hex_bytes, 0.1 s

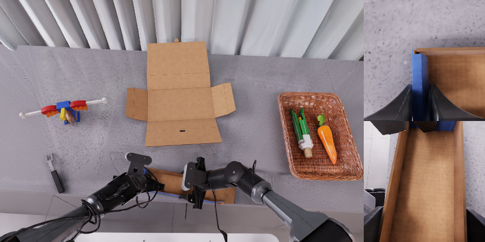R 7 828 224, -67 74 7, 10 1 99, 74. L -126 838 242, 7 93 36, 98 0 -18, 13. Camera 854, 0 87 49, 100 0 0

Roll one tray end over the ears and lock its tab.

8008008008008008004288158077F57F580C7FDFFF
